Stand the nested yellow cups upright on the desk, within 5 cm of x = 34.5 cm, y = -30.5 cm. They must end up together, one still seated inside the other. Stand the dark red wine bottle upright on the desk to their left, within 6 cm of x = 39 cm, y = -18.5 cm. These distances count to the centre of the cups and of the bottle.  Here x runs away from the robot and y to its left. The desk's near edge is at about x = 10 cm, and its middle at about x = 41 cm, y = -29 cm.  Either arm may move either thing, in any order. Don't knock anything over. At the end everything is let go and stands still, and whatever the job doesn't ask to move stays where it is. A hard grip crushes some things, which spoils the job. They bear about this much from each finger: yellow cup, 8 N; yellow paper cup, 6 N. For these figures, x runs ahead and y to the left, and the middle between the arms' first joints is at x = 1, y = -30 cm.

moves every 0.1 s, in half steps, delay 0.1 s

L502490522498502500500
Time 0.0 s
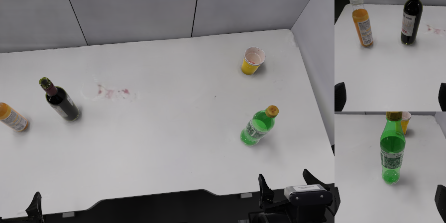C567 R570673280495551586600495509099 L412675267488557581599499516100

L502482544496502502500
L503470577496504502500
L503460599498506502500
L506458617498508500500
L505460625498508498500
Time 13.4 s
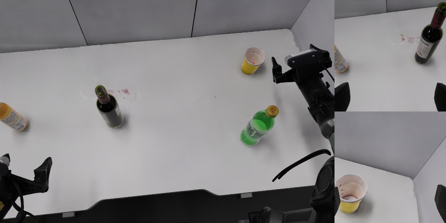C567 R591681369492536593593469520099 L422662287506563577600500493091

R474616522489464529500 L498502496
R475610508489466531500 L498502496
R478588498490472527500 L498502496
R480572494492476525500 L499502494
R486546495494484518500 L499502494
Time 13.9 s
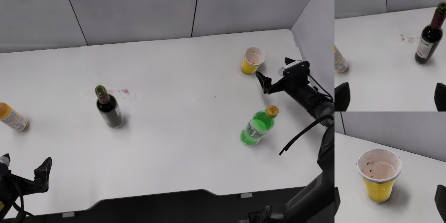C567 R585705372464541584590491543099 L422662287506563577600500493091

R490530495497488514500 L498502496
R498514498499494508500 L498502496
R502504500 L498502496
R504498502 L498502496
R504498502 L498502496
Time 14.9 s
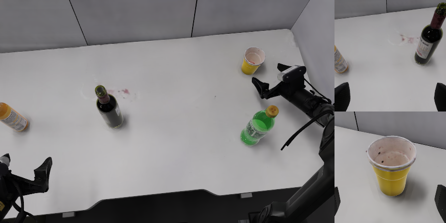C567 R583711371455540580587499549099 L422662287506563577600500493091

R504498502 L497502494
R506498503 L497504494
R504498502 L499504494
R506498503 L498502496
R504498502 L500502496
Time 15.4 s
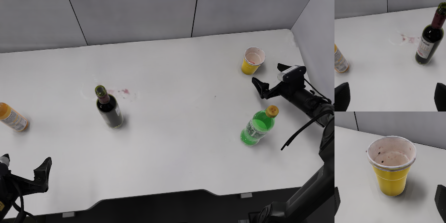C567 R583711371455540580587499549099 L422662287505563577600500493091

R504498502 L500502496
R504498502 L500502496
R504498502 L498502496
R504498502 L498502496
R504500502 L498502496
L500502496
L500502496
L500502496
L500502496
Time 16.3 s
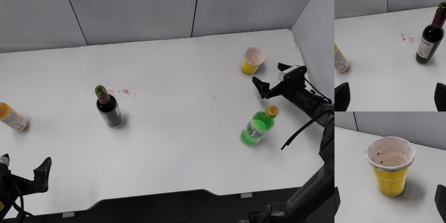C567 R583711371455539580587499549099 L422662287505563577600501493091

L500502496
L500502496
R490512519 L500502496
R481526538 L500502496
R469538557 L500500496
R462544565
R471536552
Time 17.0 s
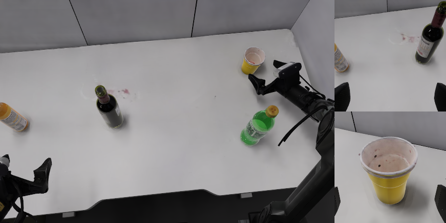C567 R580715377454538580587500549099 L422662287505563577600500493091

R476532548
R478532548
R478530546
R481528538
R488518525
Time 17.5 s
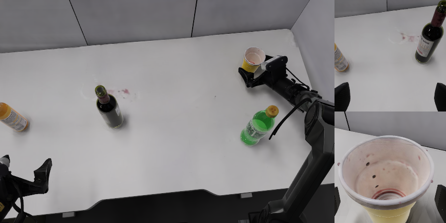C567 R575722387454538580587500549099 L422663287505564577600500493091

R493510515
R497506510498502498462
R497504506500502498462
R498504504498502498477
R498502504498502498495
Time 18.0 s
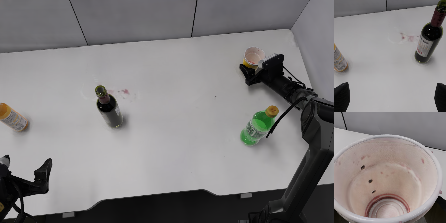C567 R574723389455538580587500549064 L422663287506564577600500493091

R498502502
R498502502
R498502502
R498488502
R498474504
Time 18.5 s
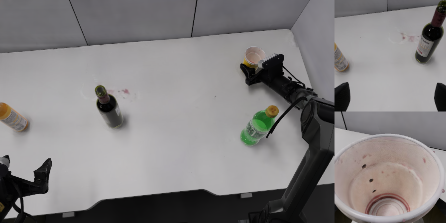C567 R574723389455539580587500549062 L422663287505564577600500493091

R498454502
R496438502
R496452500
R496474500
R496492498
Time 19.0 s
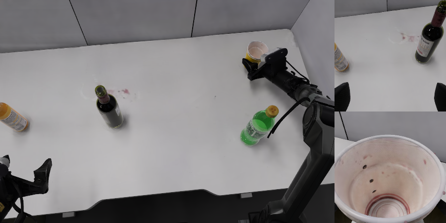C567 R574716390455539581587500548062 L422663287505564577600500493091

R496494500
R496494500
R496494500
R498494500
R498494500
R498494500
R498494500
R498494500
R498494500
R496496500
hold
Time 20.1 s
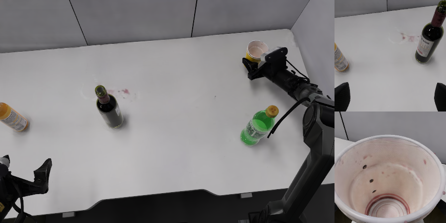C567 R574715390456539581587499549062 L422663287505564577600500493091

hold
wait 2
R493482493
R483462486
R470436479
R462420475
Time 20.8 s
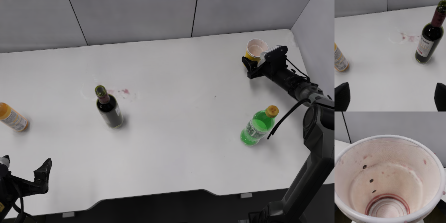C567 R572711389456539581587499548062 L422663287505564577600500493091

R452400470
R449388465
R445384461
R443384461
R436392456
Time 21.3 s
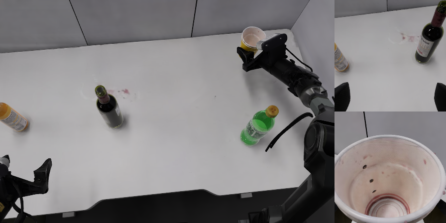C567 R562687382455538581587498549062 L422663287505564577600500493091

R428400450498498502500
R428428450498494502500
R432452452496492500500
R438468456496492500500
R456482470
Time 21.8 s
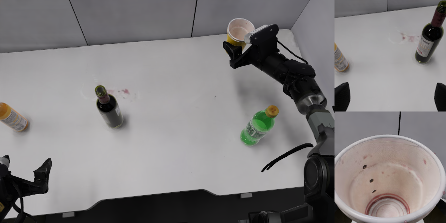C567 R546668372451538578584498553062 L422663287505564577600500493091

R456490470498496500500
R447496463498494498500
R436496456498492498500
R451496468500494500500
R451500468500492500500
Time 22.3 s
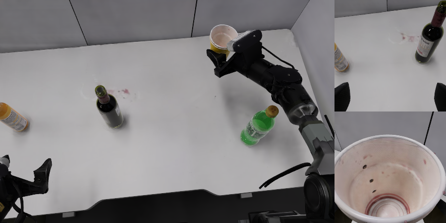C567 R534665364446539575581499559062 L422663287505564577600500493091

R445504463500492500500
R433506458500490500500
R451504468500492500500
R450510470500494500500
R447518465500492498500
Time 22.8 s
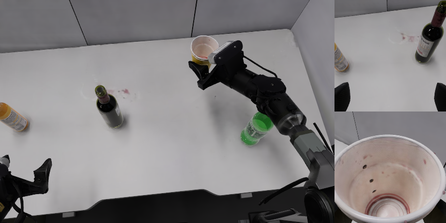C567 R522665356441539570576499565062 L422663287505564577600500493091

R437524460500490498500
R452518470500492500500
R456528474500494500500
R454540472500496500500
R447552467500494498500
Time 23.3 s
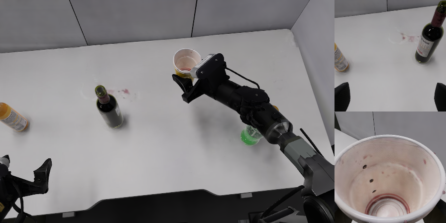C567 R510669348436539566572499570062 L422663287505564577600500493091

R460546476
R465558483
R467570483498498500500
R464584479
R471564485
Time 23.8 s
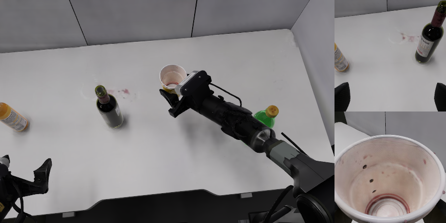C567 R502679342435539565570498572062 L422663287505564577600500493091

R471560487
R469564487
R465578483
R475562488
R477560488504498500500
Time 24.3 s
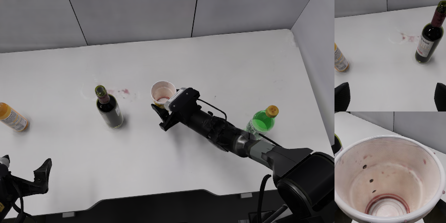C567 R496694338434540564569499572062 L422663287505564577600500493091

R473566488
R467578483
R477562488
R479558488
R479558490
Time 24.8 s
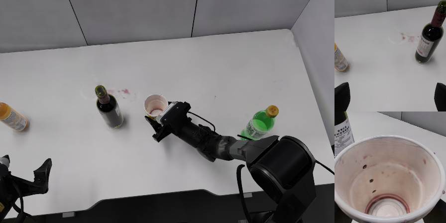C567 R490707334433540563568498573062 L422663287505564577600500493091

R477560488
R485546491
R488538495
R492532497
R492530499
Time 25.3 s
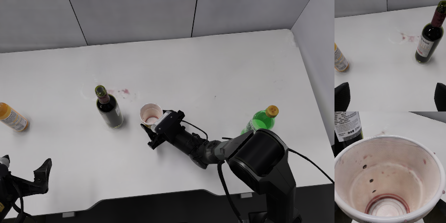C567 R487717331433540563568498573062 L422663287505564577600500493091

R494526501
R494520501
R494514503
R493512505
R495514506504502502500
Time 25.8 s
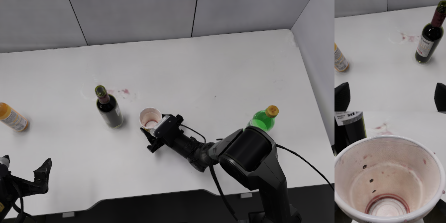C567 R486722330434541563568498573062 L422663287505564577600500493091

R495514508
R495510508
R497504508
R497500506
R497500506
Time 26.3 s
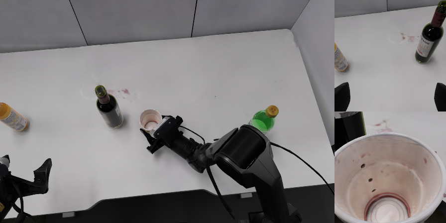C567 R486724330434541563568499573062 L422663287505564577600500493091

R497500506
R497500506
R497500506
R497500506
R497500506
R497500506
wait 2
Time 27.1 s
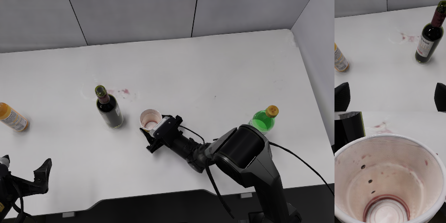C567 R485724331434540564569498573062 L422663287505564577600500493091

hold
hold
R500500500500502500534
R500500500500502500534
R500500500500500500520
hold
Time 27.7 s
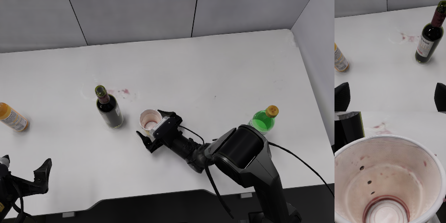C567 R485724331434539564569498572093 L422663287505564577600500493091

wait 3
R509490493
R518480483
R533462469
R544448458
R553438450
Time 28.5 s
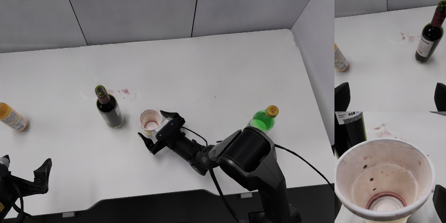C567 R488720328434539564569498572095 L422663287505564577600500493091

R557434447
R553444450
R548456454
R533480469496500496500
R518496479494500495500
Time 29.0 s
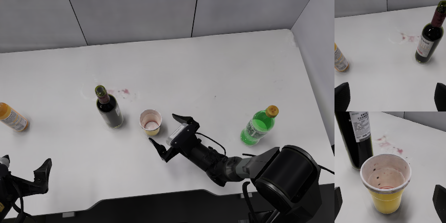C567 R497706320433537565569498572095 L422663287505564577600500493091

R509506489496500496500
R509508493
R509506493
R509506493
R509506493
R509506493
R509506493
R509506493
R509506493
R507506493
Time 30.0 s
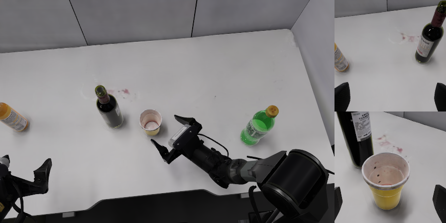C567 R499706319434538565569498572095 L422663287505564577600500493091

R505504494
R502504496
R502504498
R502502498
R502502498
R502504498
R502504498
R502502498
R502502498
R502502498
R502502498
R502504498
R502504498
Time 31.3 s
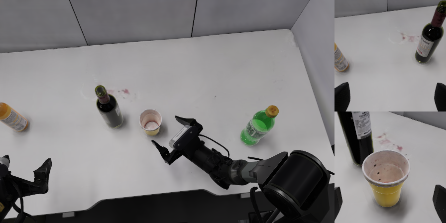C567 R499706318434538564569497572095 L422663287505564577600500493091

hold
hold
hold
hold
hold
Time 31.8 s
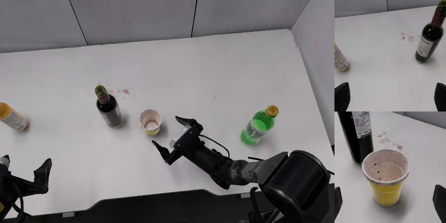C567 R499706318434539564569497572095 L422663287505564577600500493091

hold
hold
hold
hold
hold
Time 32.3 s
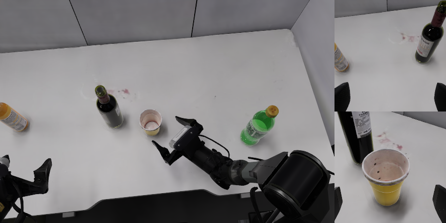C567 R499706318434539564569497572095 L422663287505564577600500493091

done
